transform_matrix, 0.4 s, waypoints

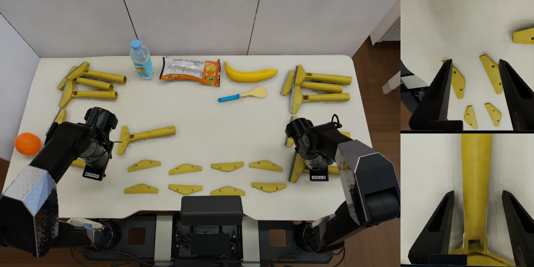R 200 -360 18, -6 -50 -87, -99 12 0, 51. L 191 294 96, 2 10 -100, 98 -19 0, 51. Camera -3 2 857, 36 2 -93, 1 -100 -2
right matrix: -0.100 -0.993 -0.059 0.200 -0.859 0.116 -0.498 -0.360 0.501 0.001 -0.865 0.018; gripper: 0.051
left matrix: 0.194 0.981 0.022 0.191 0.976 -0.195 0.097 0.294 0.100 0.003 -0.995 0.096; gripper: 0.051

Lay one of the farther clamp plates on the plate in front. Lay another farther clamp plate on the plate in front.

right matrix: -0.107 -0.993 -0.050 0.203 -0.890 0.118 -0.440 -0.339 0.443 -0.003 -0.896 0.056; gripper: 0.052
left matrix: 0.082 0.996 0.020 0.196 0.994 -0.083 0.066 0.223 0.067 0.014 -0.998 0.095; gripper: 0.052
